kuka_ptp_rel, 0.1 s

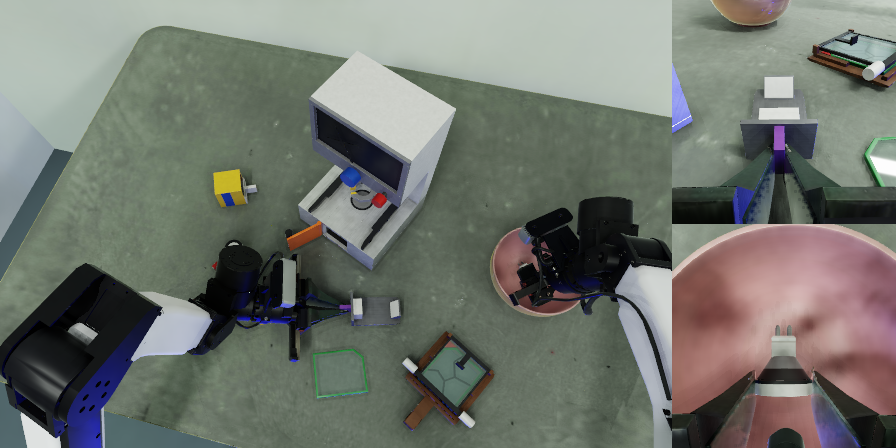R joints 5 123 98 -50 -9 -32, 468 -240 44, 19 17 -97, 62 -79 -1, 31. L joints -17 121 44 43 53 30, 355 52 20, 24 -91 -35, -97 -26 1, 6. Camera 159 7 787, 40 10 -91, 24 -97 -1

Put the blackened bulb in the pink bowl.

R: PTP_REL {A1 0.01, A2 -0.12, A3 -0.19, A4 0.10, A5 0.02, A6 0.03}
R: GRIP(0.0)
L: GRIP(0.0)
